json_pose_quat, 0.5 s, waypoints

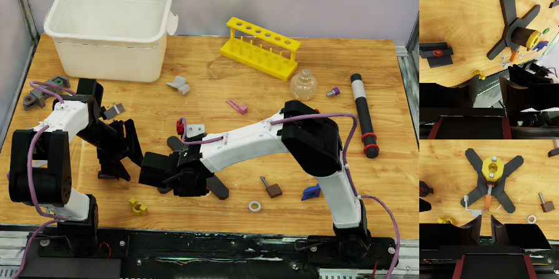R 140 66 74, 71 2 -71, 4 -100 1, 20. L 169 201 94, 17 -53 -83, 13 -83 55, 51. Camera -668 0 1199, 64 2 -77, 3 -100 0
{"right": {"position": [0.140, 0.066, 0.074], "rotation": [0.005, -0.923, -0.020, -0.383], "gripper": 0.020}, "left": {"position": [0.169, 0.201, 0.094], "rotation": [0.282, 0.954, 0.086, 0.062], "gripper": 0.051}}

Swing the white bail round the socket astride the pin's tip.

{"right": {"position": [0.138, 0.065, 0.075], "rotation": [-0.004, -0.924, -0.004, -0.383]}}
